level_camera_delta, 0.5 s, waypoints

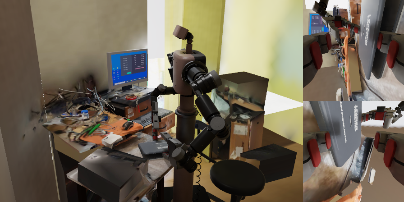R 28 840 1646, 2 35 -94, 1 -94 -35, 106. L 77 825 1493, -27 21 94, 5 98 -21, 106. Camera 919, 0 34 94, 100 0 0

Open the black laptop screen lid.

R500500500500500500499 L499500504500500500500
